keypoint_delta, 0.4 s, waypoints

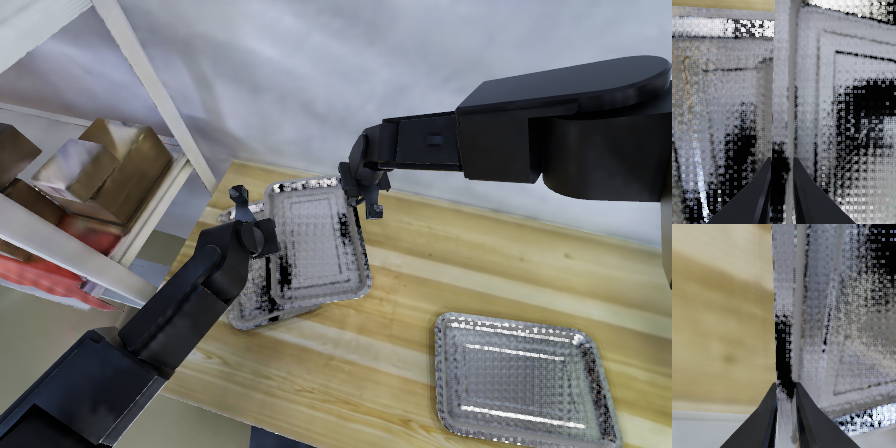R 32 566 385, -25 97 -4, -96 -25 -13, 14. L -148 568 284, 17 88 45, 96 -25 14, 16. Base. Camera 647, -1 87 50, 100 1 0

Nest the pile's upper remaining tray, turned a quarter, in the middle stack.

R500500500487497498513504502 L500500500485504497515496502 B495496477
